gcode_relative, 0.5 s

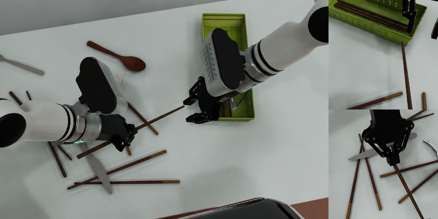R 353 -84 141, 6 50 -87, 99 -11 1, 31. L 350 47 108, 13 -48 -87, -97 -25 -1, 6. Camera 110 33 781, 37 -9 -92, -24 -97 0

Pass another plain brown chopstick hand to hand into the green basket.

T1 G91 G1 X-4.1 Y7.3 Z0.4 A-0.3 B0.0 C5.8 S32.1
T2 G91 G1 X-7.6 Y-11.9 Z2.9 A0.0 B-0.1 C-6.4 S0.0
